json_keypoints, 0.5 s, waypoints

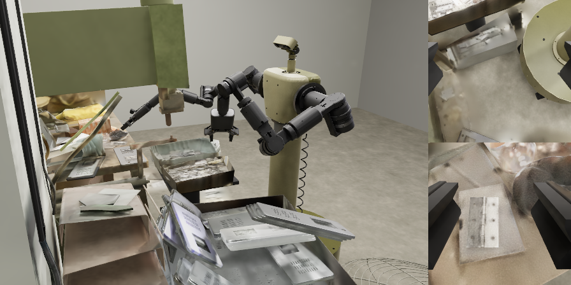R 753 -623 108, 73 -28 -63, -36 -93 0, 48. L 414 130 236, -19 -57 -80, -95 32 -1, 72. Camera 987 1613 802, -32 -88 -34, -94 34 0
{"right": {"points": [666.1, -590.0, 183.8, 765.2, -591.7, 108.1, 741.2, -655.0, 108.4]}, "left": {"points": [436.7, 198.4, 331.5, 370.4, 144.6, 235.4, 457.6, 115.0, 236.0]}}

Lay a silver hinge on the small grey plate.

{"done": true}
